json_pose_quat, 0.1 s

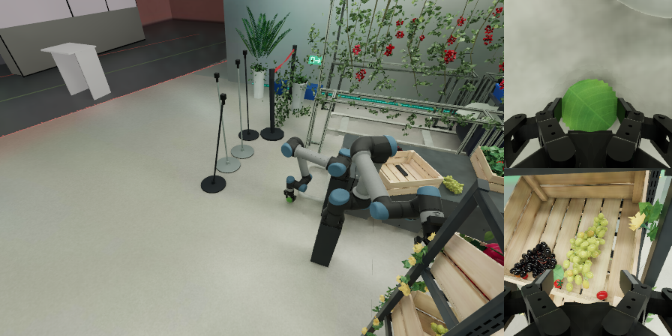R 338 -813 529, 16 -91 -39, -99 -15 -6, 78. L -389 253 -435, 5 12 -99, 93 -36 0, 63. Camera -110 -1486 1349, -28 72 -63, 93 37 0
{"right": {"position": [0.338, -0.813, 0.529], "rotation": [0.343, 0.621, -0.554, 0.435], "gripper": 0.078}, "left": {"position": [-0.389, 0.253, -0.435], "rotation": [0.037, -0.823, -0.564, -0.056], "gripper": 0.063}}

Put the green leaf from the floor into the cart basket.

{"left": {"position": [-0.393, 0.244, -0.379], "rotation": [0.037, -0.823, -0.565, -0.056], "gripper": 0.056}}
